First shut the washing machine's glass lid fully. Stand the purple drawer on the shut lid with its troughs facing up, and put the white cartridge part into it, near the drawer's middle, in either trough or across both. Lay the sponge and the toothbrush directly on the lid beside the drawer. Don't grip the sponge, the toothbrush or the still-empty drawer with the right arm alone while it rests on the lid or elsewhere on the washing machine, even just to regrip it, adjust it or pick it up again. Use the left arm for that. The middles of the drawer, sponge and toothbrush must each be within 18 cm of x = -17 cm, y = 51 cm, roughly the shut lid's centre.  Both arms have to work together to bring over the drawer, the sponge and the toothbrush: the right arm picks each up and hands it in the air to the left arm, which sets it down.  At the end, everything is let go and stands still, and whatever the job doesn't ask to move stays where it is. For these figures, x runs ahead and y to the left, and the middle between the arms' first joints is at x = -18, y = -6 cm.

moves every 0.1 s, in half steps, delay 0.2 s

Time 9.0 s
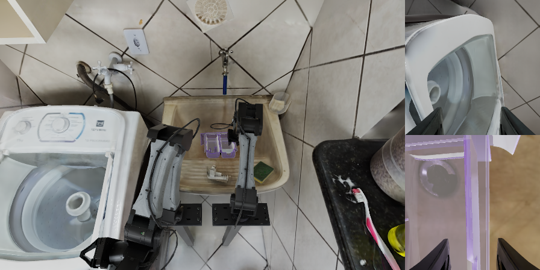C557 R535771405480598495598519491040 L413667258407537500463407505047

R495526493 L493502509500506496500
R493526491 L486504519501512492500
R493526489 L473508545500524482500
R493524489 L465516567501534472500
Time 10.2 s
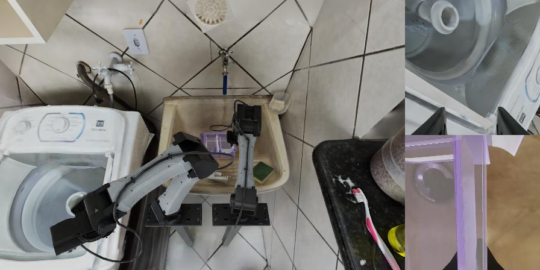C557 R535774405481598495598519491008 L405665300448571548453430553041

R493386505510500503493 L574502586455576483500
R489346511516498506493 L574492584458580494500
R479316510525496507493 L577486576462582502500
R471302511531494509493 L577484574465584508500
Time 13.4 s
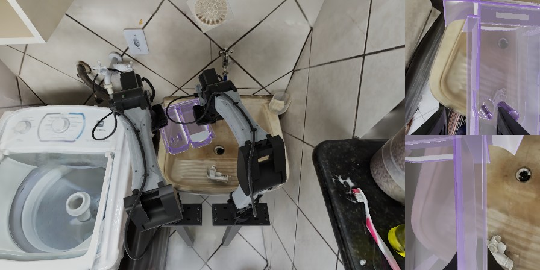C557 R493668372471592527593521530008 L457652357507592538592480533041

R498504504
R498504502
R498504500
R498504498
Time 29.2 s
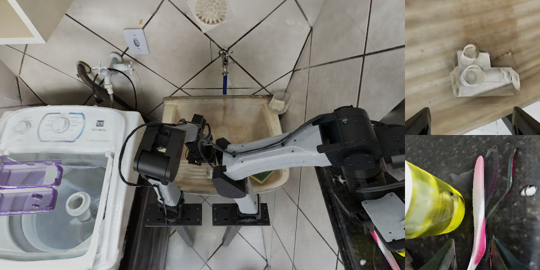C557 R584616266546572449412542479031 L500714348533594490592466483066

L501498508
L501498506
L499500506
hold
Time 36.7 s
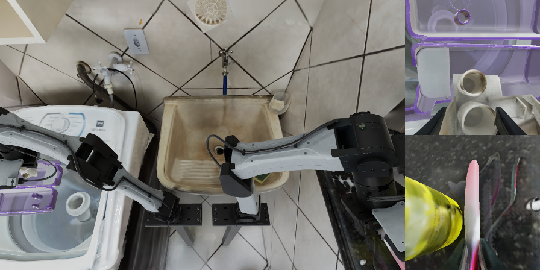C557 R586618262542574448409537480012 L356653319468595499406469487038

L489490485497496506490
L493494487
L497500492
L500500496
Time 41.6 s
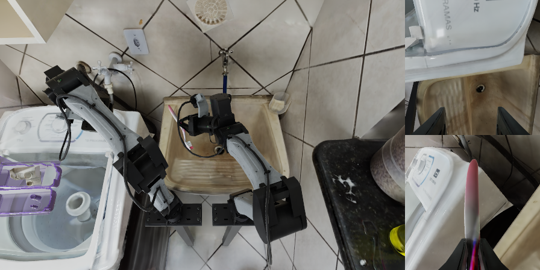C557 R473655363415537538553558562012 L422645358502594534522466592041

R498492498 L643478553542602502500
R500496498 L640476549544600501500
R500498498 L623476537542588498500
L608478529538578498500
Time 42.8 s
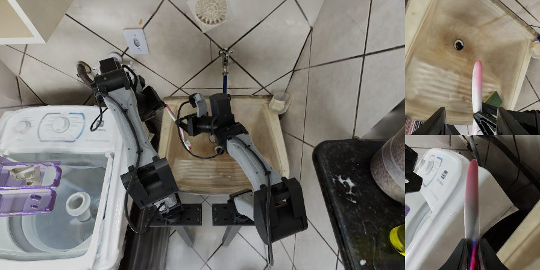C557 R472653362414534537550557565012 L460641367536582545580448530041

L511492507507506495500
L508494505506504497500
L504496502
hold
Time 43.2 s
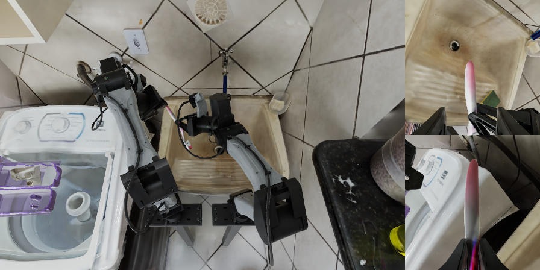C557 R472653362414534537550557565012 L462640368539580546580446526041

hold
hold
hold
hold
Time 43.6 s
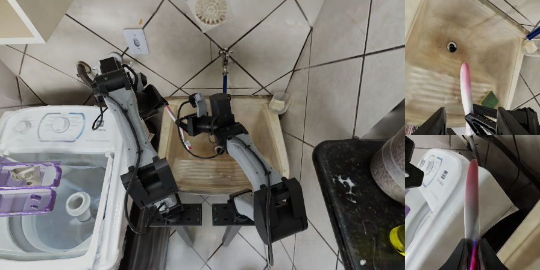C557 R472653362414534537550557565012 L462639368540579547580445524041

L500510502
L501516506500500502500
L507532515
L511542525500502504500
L515548530
L512548535501496506500
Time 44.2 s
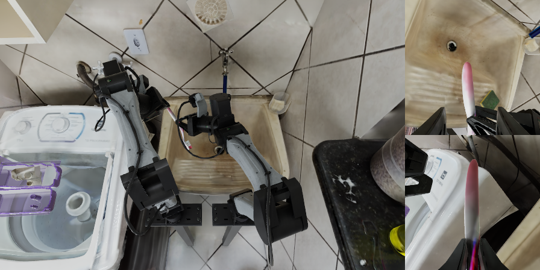C557 R473653362414534537551557565012 L464644369542579545580445523041

L503534530503494506500
L497522526503492506500
L490506521505492507500
L491502513503494506500
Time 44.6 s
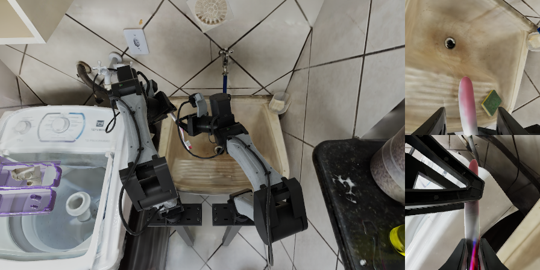C557 R473653362414534537551557565012 L467651372543579544580445522041

L491502507501494506500
L492502503500494504500
L492504501498494504500
L492504501498494504500
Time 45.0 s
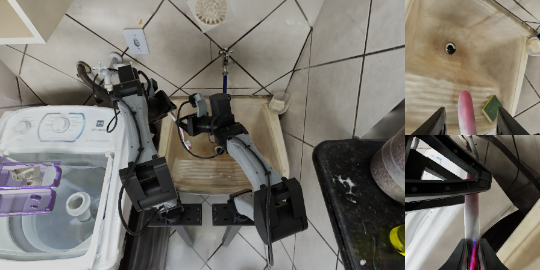C557 R473653362414534537551557565012 L467651374542578546581445521041

L494502501498496504460
L496502502498498502460
L498500502500498502482
L498500502500500502491
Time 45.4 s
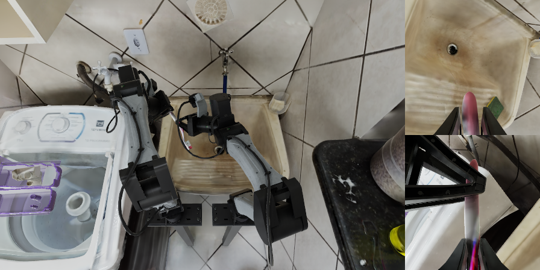C557 R473653362414534537551557564012 L467651374540579546580446524011

L496500502500500502491
L498500502500502502491
hold
hold
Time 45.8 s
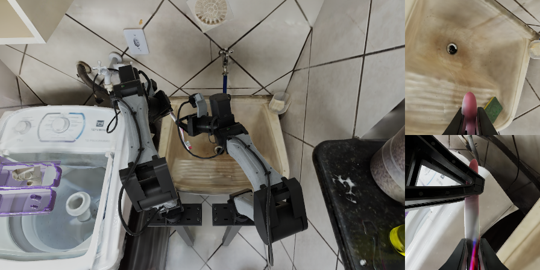C557 R473653362414534537551557564012 L467651374540579546580445524010

R500500502500500500528
R500500502500500500528
R500500502500500500521
hold
L504498500
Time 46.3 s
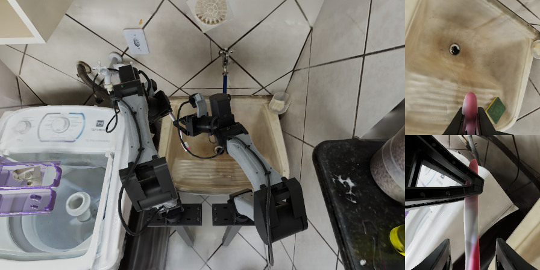C557 R472653362414534537551557564039 L466652374538580546582448523010

L504498498
R508496499 L504498498
R515494495 L504498498
R529490489 L494502497498492498491
R544484484500498498500 L486504497494488497491
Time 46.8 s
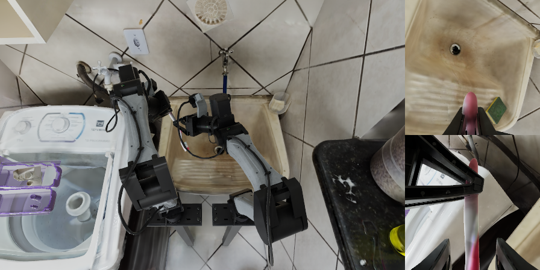C557 R473654362414535537551558564039 L466652374538580546582448523010

R560492486494504495500 L463514488486472499491
R566502489487510493500 L442522482478458498491
R574526502473522489500 L413536467466438501491
R579550510461532486500 L398544455458426500491
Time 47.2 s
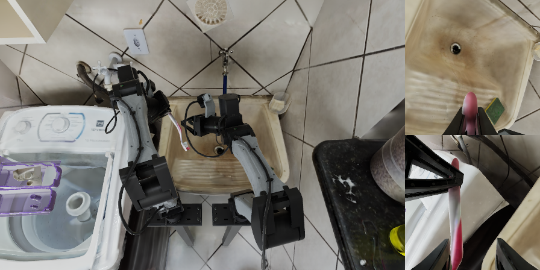C557 R482654362417538541556559558039 L462652373536581546578447533010

R589582519448544479540 L388550440452414501491
R596608526438554474540 L385550428448408501491
R607622517433560469539 L388546414448404501491
R618624508431566467519 L393544407448404501491
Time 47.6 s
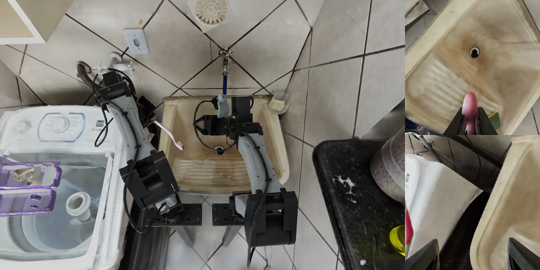C557 R495664366430554547570563532078 L446658367520590539558457569010

R625620495431568463510 L396536401454402501491
R630618487432568461500 L398530397456400499491
R637614482434568457500 L398524393464398498491
R643610480436568455500 L400522393468396497491
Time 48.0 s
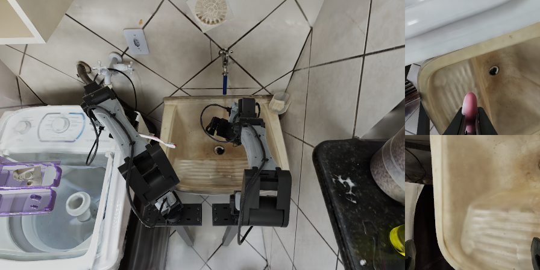C557 R513685367456580541583554485096 L428664354506597526517474595010

R649608479441568452500 L407520390474396495491
R653608478443566450500 L411518388479396494491
R652604469445562448500 L418516383483396494491
R650596465449560445500 L426516380485396492491
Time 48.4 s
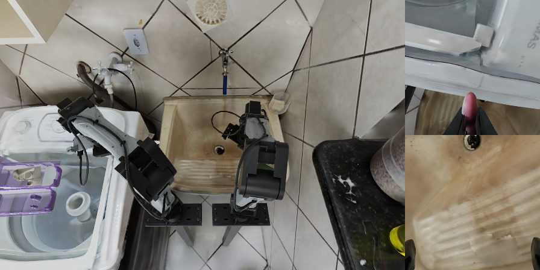C557 R534704364485597520579524444096 L411667338498599516464485592010

R632578463457550447500 L432520382494400495491
R617562462465542452500 L435526385502404498491
R590538469474530461500 L435534393517414508491
R569524475481522470500 L436546403531420515491
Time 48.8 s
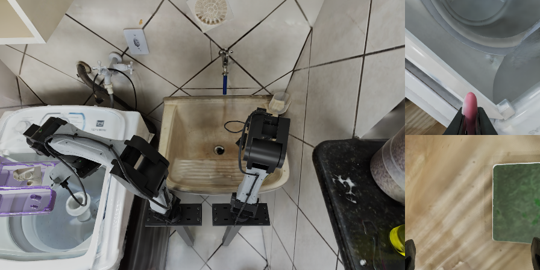C557 R552720358510599496564491424096 L398668319493599512422487561010

R544510484488514479500 L435546413543434531491
R527502489491510487500 L428532420551444549491
R517500490493506491500 L433520431546460559491
R513500489493504493500 L436514439538470560491
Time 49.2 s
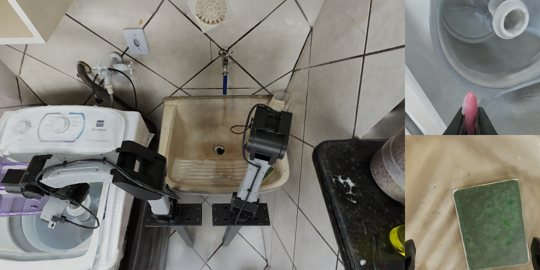C557 R560723356519598490556480419096 L389677301478595522406473522010

R511500489492504495500 L448514460527482553491
R509500489492504495500 L458518476518490544491
R507500489492504497500 L471518491511496531491
R505500490494502499500 L478516498506500521491
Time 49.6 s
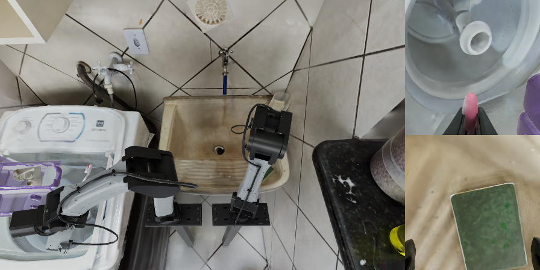C557 R561723356521597489555479419096 L384683291454583531413451501010

R501500490 L486510499503500514491
R499500492 L492512497501498508491
R498500496 L500514498502498504516
L502512498502498502516
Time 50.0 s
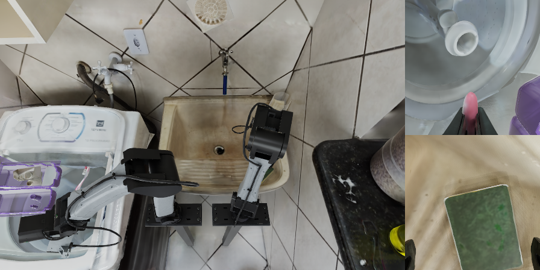C557 R561723355522597487553477419096 L381684291447578533417444500010

L504512498502498500514
L506512499
L506514499
L508514499
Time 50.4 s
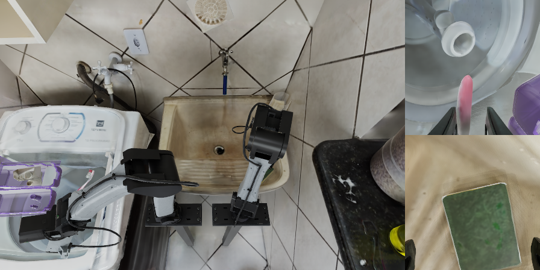C557 R561723355522597486553476419096 L380684291446577533418443501025

L506512499
L504506498
L506500499
L508492499
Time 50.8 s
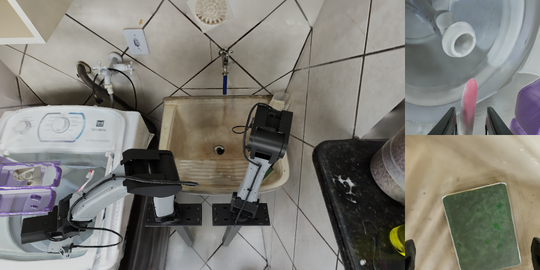C557 R561723355522597486553476419096 L380685291446577534418442500025

L515474495
L519456492
L521440490
L515424491
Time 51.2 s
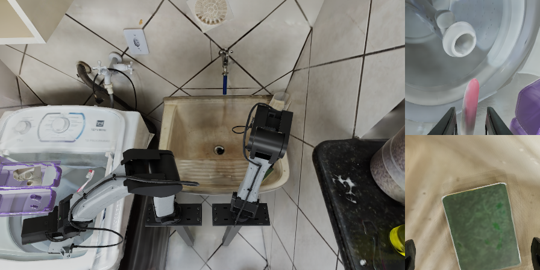C557 R561723355522597486553476419096 L382685290447578534417445498025

L513434495
L512450499
L510468503
L506476503
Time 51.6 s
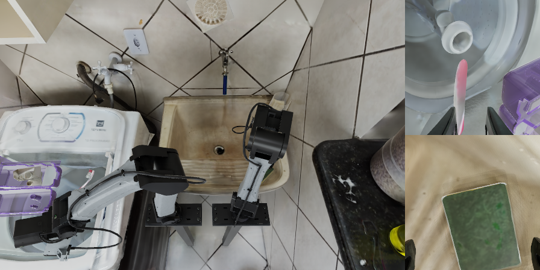C557 R561723355522597486553476419096 L383676289446578533417444497025

L502478502
L498476500497504506500
L496474500497504506500
L496474500497504508500
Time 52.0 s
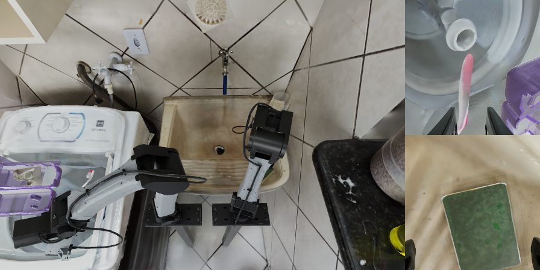C557 R561723355522597486554476419096 L385677289448579534416446497025

L496478500497502506500
L498486500
L498494500
hold
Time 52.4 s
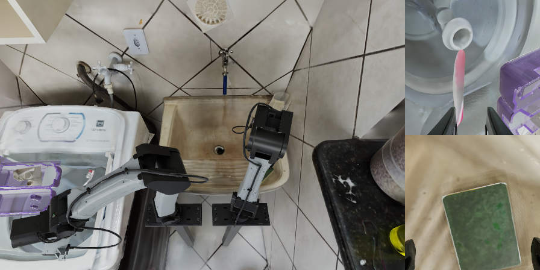C557 R561723355522597486554477419096 L384673289446578533418443499025

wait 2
R500504500496494496500
R500508498493488493500
R505520494487474489500
R507530491480464484500
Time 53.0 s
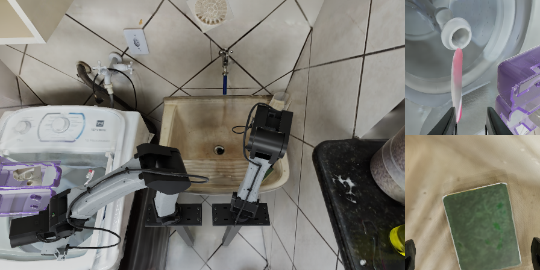C557 R561723355522597486554476420096 L384673289446578533418443499025

R513544487480460482500 L499500506496506502500
R520554484480462482500 L501498514492512501500
R528554485486474484500 L505494533482526502500
R531550489493482487500 L509490549474540503500
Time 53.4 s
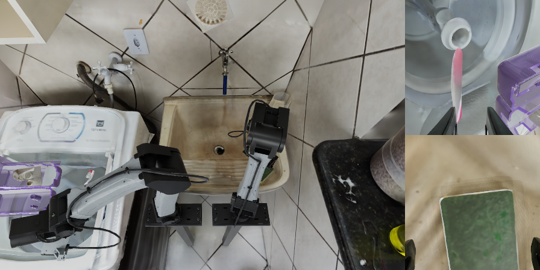C557 R562730353529594481565466432096 L384673289446578534418443501025

R526536497499490490500 L519484566459558504500
R522526496501494492500 L527480573451570507500
R516514500501496494500 L538474576445580510500
R510506499501498494500 L547474573440584512500
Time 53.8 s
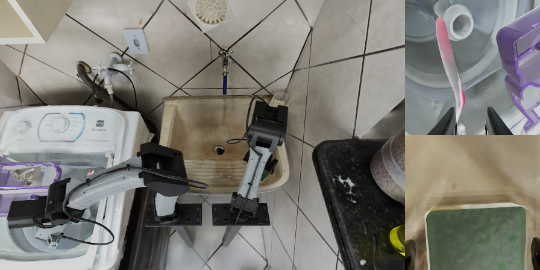C557 R564737352533592480569462438096 L385670301454581536424443531025

R507504493 L556476566438586514540
R505502490496498496500 L560476558438588514540
R503502488494498495500 L565478551440588516540
R503502488494500495500 L566478545442590518533
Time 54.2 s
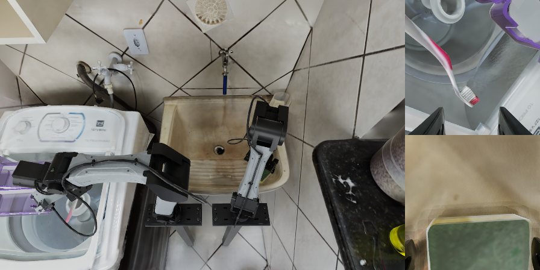C557 R565737353534593483569463438096 L392664317463587534454451574064

R503502488496500496460 L570484543446592519524
R501502488496500498460 L572488544450594519508
R499502488496500500477 L575496548458596520500
R499500492496500500490 L579502552464598520500
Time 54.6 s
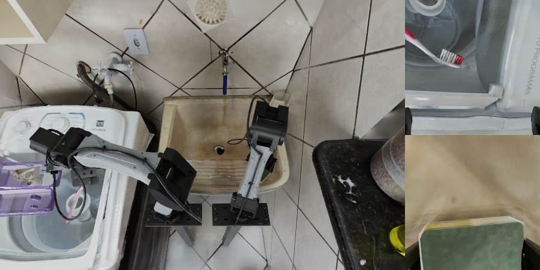C557 R566738352536592482569462438065 L402660329470591530502469595097

R499492494496500500490 L583508553470600521500
R499484494496500500490 L585516553476602520500
R490466501498498502490 L590524547478602518500
R481450508 L594532544480602518500
